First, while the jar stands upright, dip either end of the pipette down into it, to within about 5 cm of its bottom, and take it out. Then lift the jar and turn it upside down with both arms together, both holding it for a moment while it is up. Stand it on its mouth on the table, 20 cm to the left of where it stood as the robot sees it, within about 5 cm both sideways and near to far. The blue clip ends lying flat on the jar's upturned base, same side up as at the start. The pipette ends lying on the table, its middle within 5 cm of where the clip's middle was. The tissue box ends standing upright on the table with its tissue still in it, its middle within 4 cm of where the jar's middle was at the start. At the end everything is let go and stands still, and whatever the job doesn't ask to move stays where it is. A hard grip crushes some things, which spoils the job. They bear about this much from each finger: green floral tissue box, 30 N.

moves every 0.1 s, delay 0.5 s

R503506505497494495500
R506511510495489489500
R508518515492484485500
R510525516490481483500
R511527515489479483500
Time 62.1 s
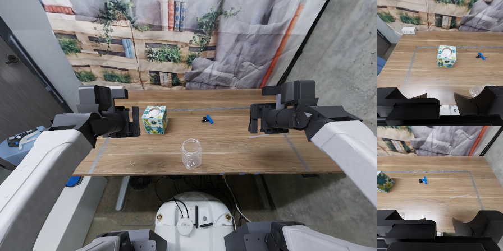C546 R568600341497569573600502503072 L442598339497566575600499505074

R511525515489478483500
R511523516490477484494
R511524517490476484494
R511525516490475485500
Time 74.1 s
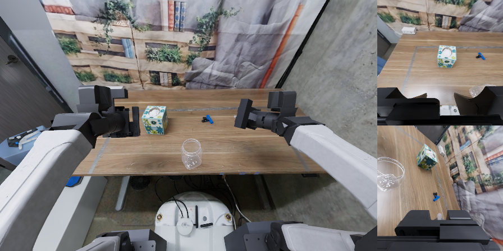C546 R549597358443542570528430565008 L442598339497566575600499505074

R470503472490487518500
R467500471491485519500
R461497467491482521500
R459499465488479520500
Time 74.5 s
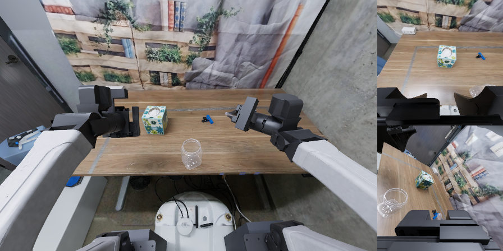C546 R535588352428520566540434564008 L442598339497566575600499505074

R460502464486477518500
R461505466484476516500
R473516474483481510500
R476521476482482507500
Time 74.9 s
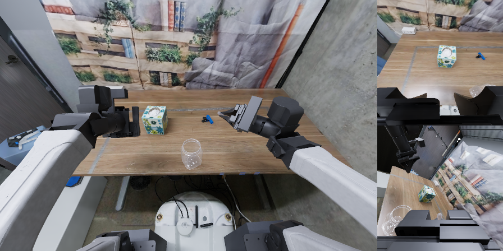C546 R526583347418505557543441568008 L442598339497566575600499505074

R477517477484482506500
R476514477486482505500
R483516481487486503500
R485514483488488502500
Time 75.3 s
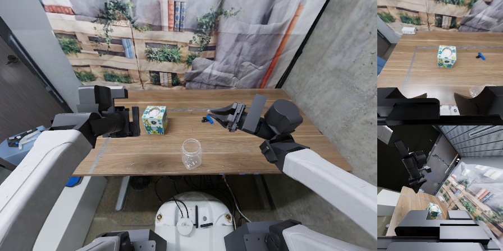C546 R514577340408491539538450578008 L442598339497566575600499505074

R487511484490488502500
R487511485491489501500
R488510486491490500500
R489507487493490501500
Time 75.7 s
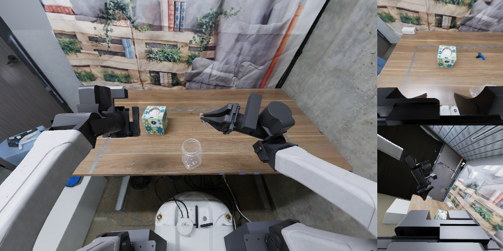C546 R508577336405487527530459586008 L442598339497566575600499505074

R489504488494490501500
R490504489494490501500
R491503490495492500500
R494501491496494500500
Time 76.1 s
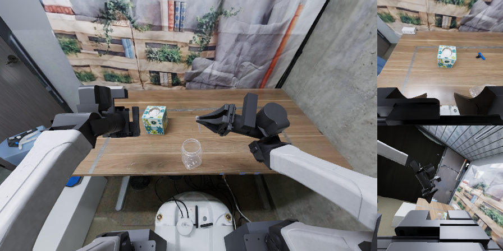C546 R505579334403487520524464590008 L442598339497566575600499505074

R496500492497495500500
R497501494497496500500
R497501494498496500500
R497501495498496500500
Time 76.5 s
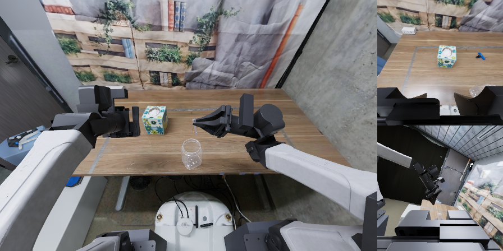C546 R502579332402486514518467593008 L442598339497566575600499505074

R497501495498497500500
R498501497
hold
hold
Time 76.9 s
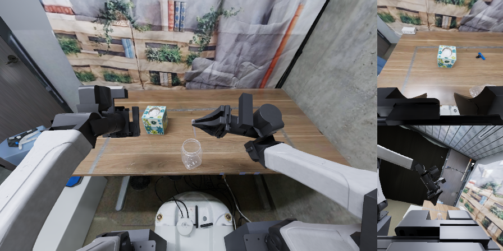C546 R502579331402485512516468593008 L442598339497566575600499505074

hold
hold
R498514507497500498500
R496527513492500497500
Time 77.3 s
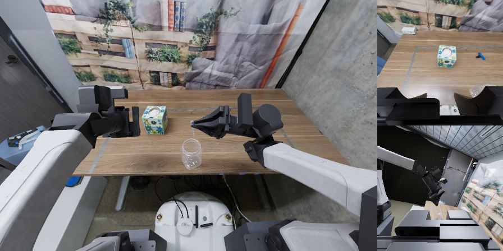C546 R501579330402486510514470594008 L442598339497566575600499505074

R496529514492501496500
R496532513491501496500
R496533513491501496500
R497530512492501497500
R497534511492501496500
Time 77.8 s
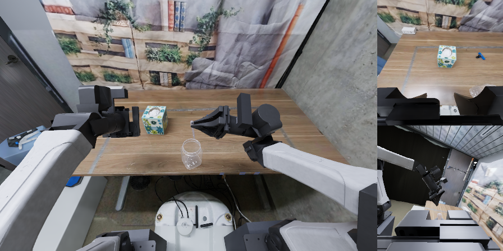C546 R500583331401487510513473596008 L442598339497566575600499505074

R497535511491501496500
R497531509492501497500
R498532508492501497500
R498530508493501497500
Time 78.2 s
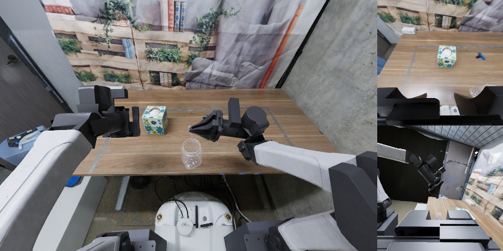C546 R499594335401493511512485598008 L442598339497566575600499505074

R499530507493501497500
R499529506493501497500
R500517505496501498500
R500507503
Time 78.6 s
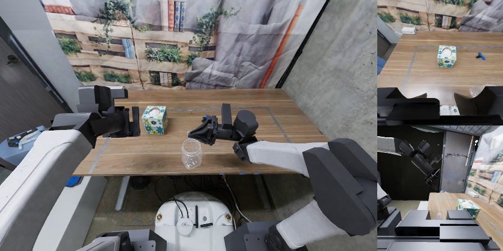C546 R498605338401498512512495599008 L442598339497566575600499505074

R502479499507501502500
R503456495513501504500
R506436488519501506500
R508422483523501508500
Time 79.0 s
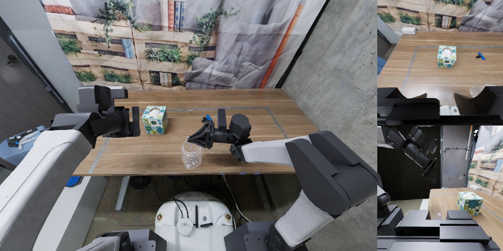C546 R497614339401502512512503599008 L442598339497566575600499505074

R509424478522501508500
R510430475521501507500
R513443481517507506500
R516453488513511505500
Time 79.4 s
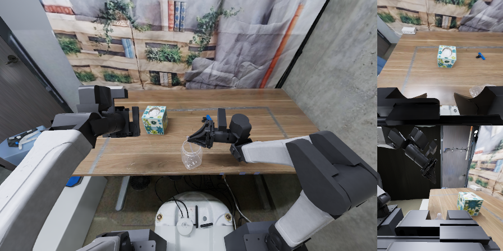C546 R498607338401499512512496599008 L442598339497566575600499505074

R518473505506518503500
R520490519501524501500
R521502530498528499500
R524505534498530497500
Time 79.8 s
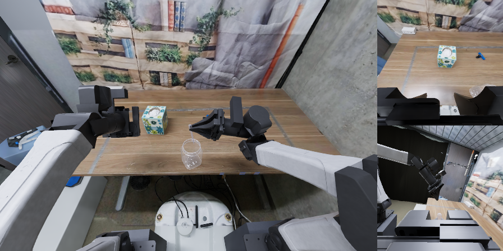C546 R500583331401488510513475596008 L442598339497566575600499505074

R526507537499530494500
R528506539500529491500
R530504542501527488500
R531502544502525487500
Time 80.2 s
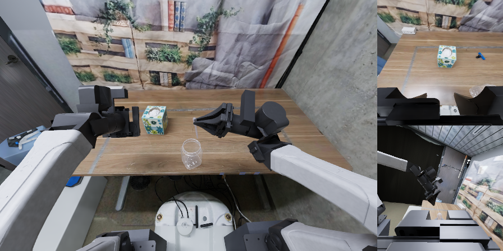C546 R504578333404488526528476593008 L442598339497566575600499505074

R524500535504519490500
R525510537501517488500
R527519538497516486500
R527518538497514486500
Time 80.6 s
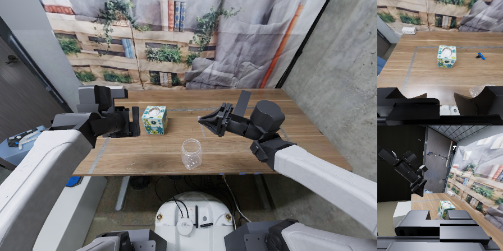C546 R510585342412502548547482586008 L442598339497566575600499505074

R528517538498513486500
R527517539497511485500
R527518538497510485500
R528521539496509484500
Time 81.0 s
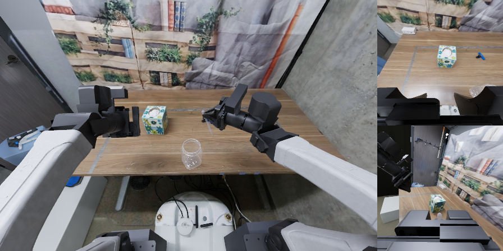C546 R514588352421514559556479580008 L442598339497566575600499505074

R528522539495508484500
R528522540495507484500
R528523539495505484500
R529523539494504484500
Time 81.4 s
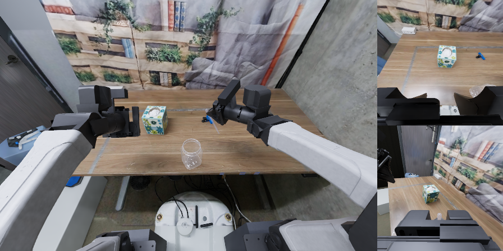C546 R520595362429529564560478577008 L442598339497566575600499505074

R528522537495503485500
R523515529498503488500
R521513524498502489500
R520512520498501490500
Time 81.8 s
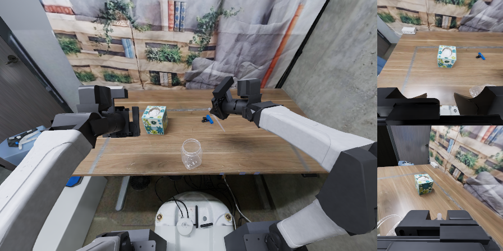C546 R526603373437546563561478576008 L442598339497566575600499505074

R520512521498501491500
R520514518497502491500
R518513515498502492500
R517511513499501493500
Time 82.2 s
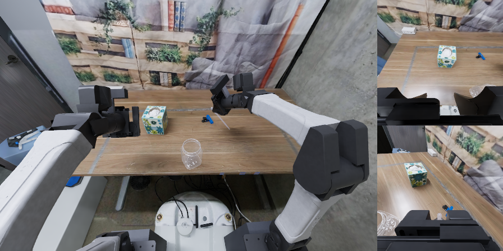C546 R530609382443557559559479578008 L442598339497566575600499505074

R517509511499501493500
R517509511498502493500
R516510511498502494500
R516511511498502494500
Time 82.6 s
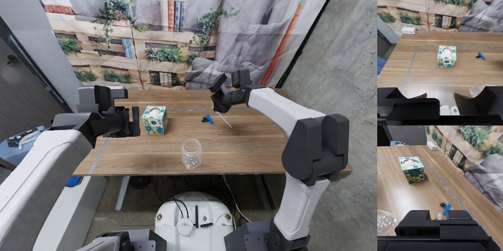C546 R532612387446562556557479579008 L442598339497566575600499505074

R516510508499502494500
R515508506500502495500
R514506504500502495500
R513505503500502496500
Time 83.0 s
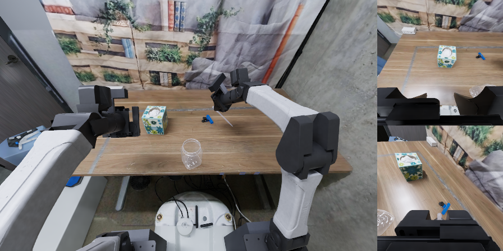C546 R533613389447565554556479580008 L442598339497566575600499505074

R513506503500502496500
R513507503500501496500
R512506502500501496500
R508506501
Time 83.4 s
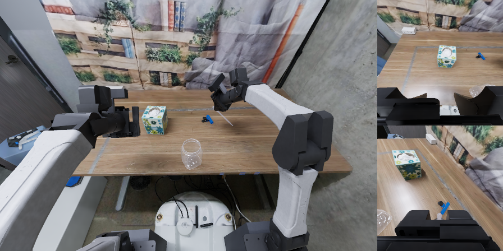C546 R534614390448566554556479580008 L442598339497566575600499505074

R503503501
hold
hold
hold
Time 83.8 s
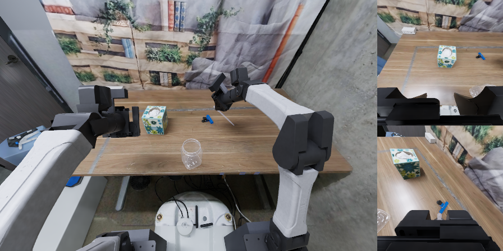C546 R537614391450567555556477579008 L442598339497566575600499505074

hold
hold
hold
hold
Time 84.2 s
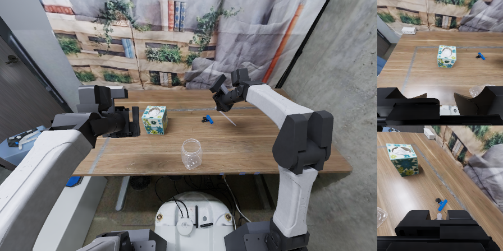C546 R538615391451568555556476579008 L442598339497566575600499505074

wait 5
R486505505499498499500
R473510510499496497500
R464515514499494495500
R468514508498495496500
R470516509500495496500
R471516511502495496500
R469518514504495496500
R477517510502496496500
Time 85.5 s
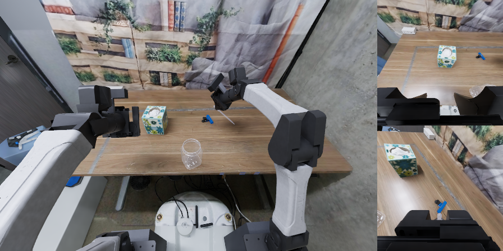C546 R533617395451570553554476581008 L442598339497566575600499505074

R477523508504496497500
R477527509506496498500
R482528506505496499500
R489543502498497497500
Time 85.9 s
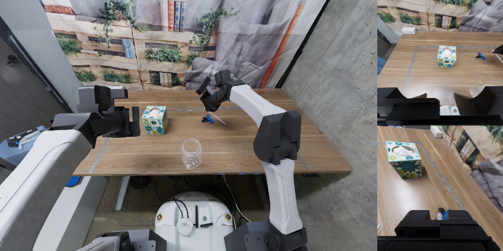C546 R522622398450571550548475584008 L442598339497566575600499505074

R493553504495498497500
R495553510497499498500
R494544516
R495530517502500500500
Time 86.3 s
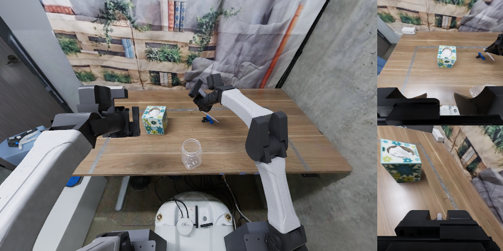C546 R514625403448566554544466583008 L442598339497566575600499505074

R496523517503500500500
R498519511
R499517506500500499500
R499517501
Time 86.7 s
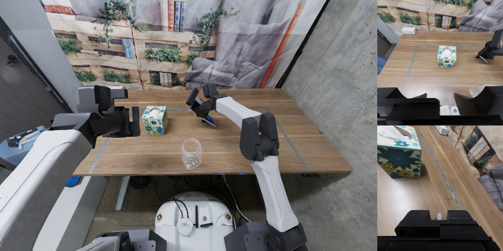C546 R512642406449569551542469585008 L442598339497566575600499505074

R499515500499499499505
R500513499
R500512498
R499510498 L505505499500508502495
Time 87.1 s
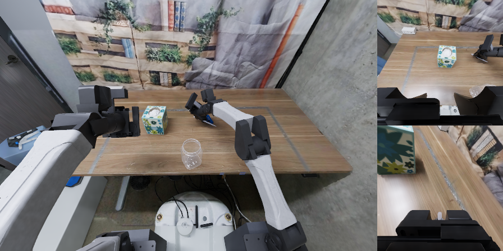C546 R511648410448568552542468585006 L442598339497566575600499505074

R499508498 L510511498499516505495
R499508498499500500517 L515516496499523507493
R499508498499500500517 L517520494499527508500
R499504498499500500511 L519520494500529509493
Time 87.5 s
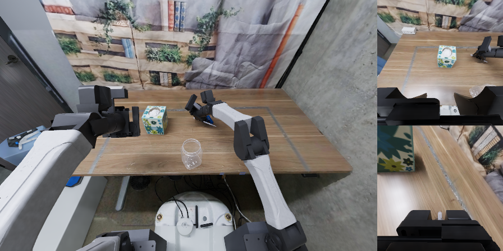C546 R511650410448569551542468585006 L442598339497566575600499505074

R500499498499500500500 L521519494501530509500
R500490499501500500500 L522519494503531509492
R499481501503500501500 L522518494504531508500
R501470494506496502500 L522518493504531508492
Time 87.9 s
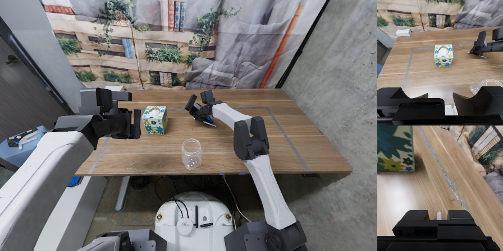C546 R511650410448568552542467585025 L444602339505567574599504490061

R503459487510492504500 L522518494505531508500
R504455472512485505500 L523518494507531507493
R505446466516480506500 L523519493507531507500
R508447463519477507500 L523519492508530506492
